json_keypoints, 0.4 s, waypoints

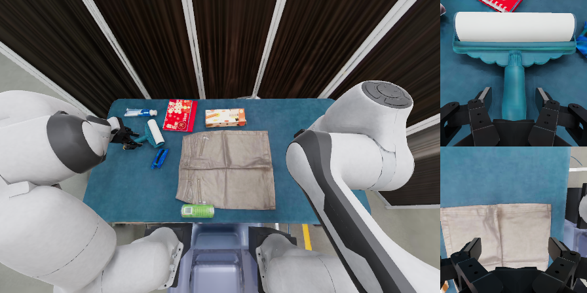R 322 -245 304, -3 1 -100, -100 0 3, 85. L 491 466 29, 23 -40 -89, -86 -51 0, 56. Camera 151 -4 837, 37 3 -93, 5 -100 -1
{"right": {"points": [325.9, -246.6, 424.3, 374.5, -244.7, 302.7, 269.7, -245.2, 306.0]}, "left": {"points": [462.9, 513.9, 135.4, 457.8, 447.0, 28.9, 523.5, 485.5, 28.8]}}

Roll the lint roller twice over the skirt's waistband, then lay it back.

{"left": {"points": [463.5, 513.2, 135.2, 459.7, 448.1, 28.1, 522.1, 484.6, 28.2]}}
